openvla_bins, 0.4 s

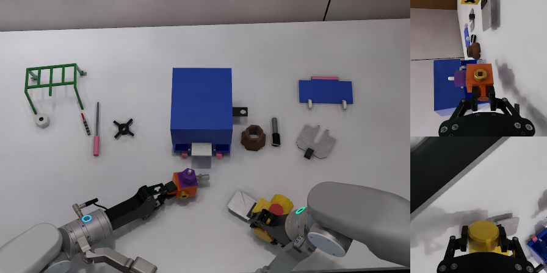R 115 179 1012, -31 23 92, -77 -62 -11, 44. L -71 108 1051, 82 -37 44, -15 60 79, 16. Camera 1039, 0 -45 -89

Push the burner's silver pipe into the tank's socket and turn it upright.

140 128 130 128 97 66 0 159 144 100 66 157 125 0
